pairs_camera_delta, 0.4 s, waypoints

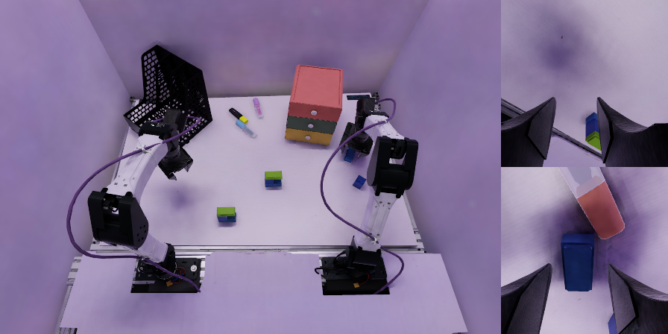R 404 -61 1109, 16 23 96, 91 35 -23, 60. L -241 18 936, -20 30 93, 74 -58 34, 43. Camera 952, -2 -52 -86

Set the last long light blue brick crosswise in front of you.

R: position x=+0 y=+0 z=+1 rotation rx=+0.2 ry=+0.4 rz=-0.2 grip=-43 | L: position x=+0 y=+0 z=+0 grip=+1
